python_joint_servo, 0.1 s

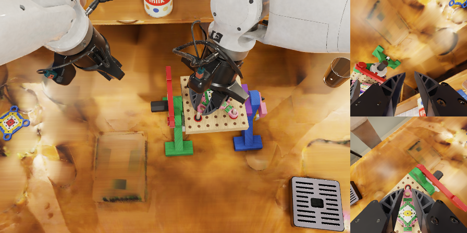R joints 28 -70 -42 -84 51 -9 67, 395 -32 181, -26 23 -94, 68 74 -1, 19. L joints -56 -66 71 -100 57 -38 17, 465 164 220, 21 -17 -96, 67 74 1, 31. Camera 94 39 784, 42 -1 -91, -4 -100 0
right.servo_j([0.482, -1.224, -0.738, -1.466, 0.885, -0.152, 1.172])
right.gripper.move(0.019)
left.servo_j([-0.971, -1.157, 1.248, -1.749, 0.993, -0.655, 0.289])
left.gripper.move(0.031)

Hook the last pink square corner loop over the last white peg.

right.servo_j([0.497, -1.239, -0.734, -1.492, 0.880, -0.124, 1.159])
right.gripper.move(0.000)
